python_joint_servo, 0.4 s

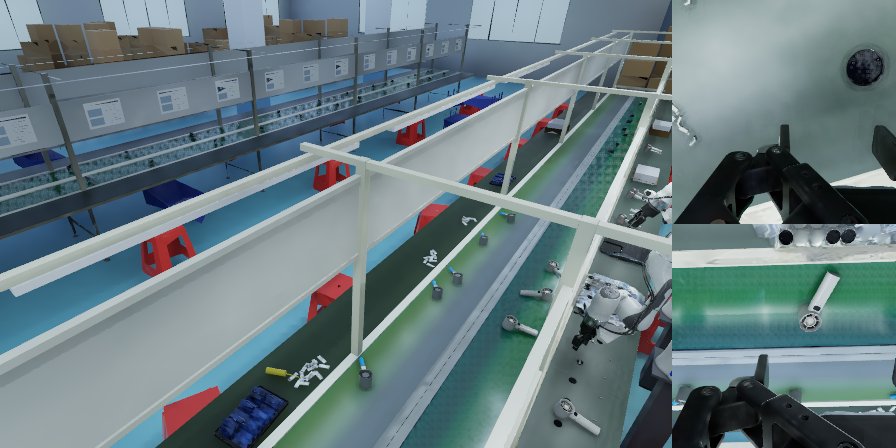R joints -4 -62 -7 -161 -2 125 -8, 345 -273 393, 45 1 -89, 2 100 2, 88. L joints 3 3 22 -157 -23 160 70, 359 391 58, 7 -8 -99, 42 90 -4, 63. Camera 415 2119 1449, 54 -68 -49, -78 -62 0
right.servo_j([-0.077, -1.086, -0.116, -2.804, -0.037, 2.190, -0.135])
right.gripper.move(0.088)
left.servo_j([0.048, 0.057, 0.383, -2.742, -0.409, 2.791, 1.229])
left.gripper.move(0.063)

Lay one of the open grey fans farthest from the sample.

left.servo_j([-0.008, 0.037, 0.296, -2.708, -0.634, 2.664, 1.311])
left.gripper.move(0.088)
